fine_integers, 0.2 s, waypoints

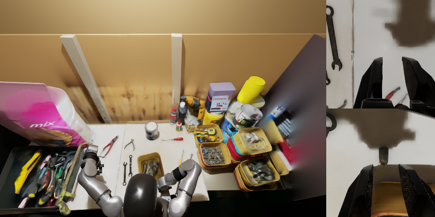R 127 -78 59, -3 0 -100, -32 95 1, 27. L 206 336 132, -18 -4 -98, -18 98 -1, 21. Camera -50 -61 1051, 66 0 -75, 3 -100 2
12717,-7790,5922,5038,-30699,-12,2733,20605,33588,13188,2640,-29495,346,2138

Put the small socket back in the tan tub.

13274,-7813,1697,4934,-30922,-5,2834,20605,33590,13194,2638,-29593,292,2066
